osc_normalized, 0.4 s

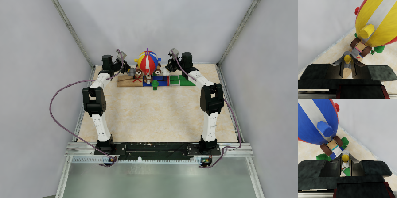R 574 -91 185, 66 68 -31, 72 -69 2, 20. L 573 199 185, 66 -69 -29, -72 -69 2, 20. Camera -156 12 972, 49 4 -87, 1 -100 -4

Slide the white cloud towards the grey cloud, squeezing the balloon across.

[0.000, 0.057, 0.000, 0.000, 0.000, 0.000, 0.71, -0.003, -0.027, 0.000, 0.000, 0.000, 0.000, 0.70]
